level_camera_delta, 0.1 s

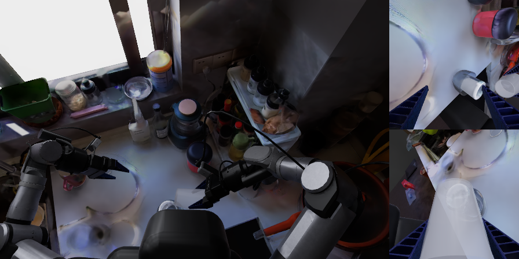R 10 970 230, -81 54 -23, 15 56 81, 79. L -269 994 330, 69 72 3, 72 -69 7, 89. Camera 1169, 2 88 47, 100 -2 0

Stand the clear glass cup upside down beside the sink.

R458464505479498505497 L532468471498503474501
